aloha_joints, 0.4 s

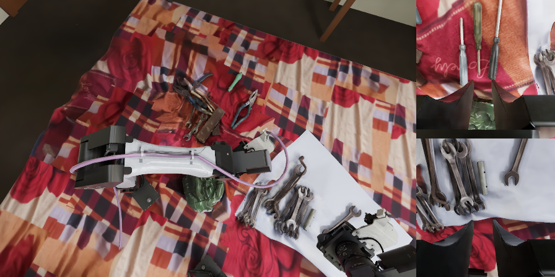R joints -16 86 72 -50 -10 -18, 323 -305 157, 46 4 -89, 8 -100 -1, 28. L joints -39 99 66 -31 -18 -27, 317 21 83, 52 -3 -85, -12 -99 -4, 27. Camera 155 4 756, 21 22 -95, 73 -68 0
[-0.682, 1.729, 1.153, -0.536, -0.310, -0.471, 0.31, -0.281, 1.507, 1.250, -0.865, -0.168, -0.323, 0.32]

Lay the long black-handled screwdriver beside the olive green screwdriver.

[-0.408, 1.468, 1.228, -0.639, -0.180, -0.197, 0.31, -0.281, 1.507, 1.250, -0.865, -0.168, -0.323, 0.33]
